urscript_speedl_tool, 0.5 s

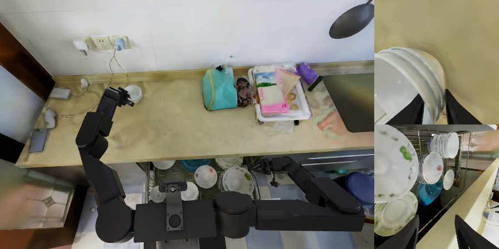R 347 1019 250, -78 62 -1, -62 -78 0, 45. L -381 960 672, 24 88 41, -47 47 -74, 26. Camera 1021, -1 89 46, 100 1 0

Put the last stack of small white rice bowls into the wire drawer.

speedl(in_tool([0.000, 0.000, 0.000, 0.00, 0.00, 0.00]), a=5) # right
rq_move(138) # right
speedl(in_tool([-0.002, 0.003, 0.000, 0.00, -0.01, -0.01]), a=5) # left
rq_move(243) # left
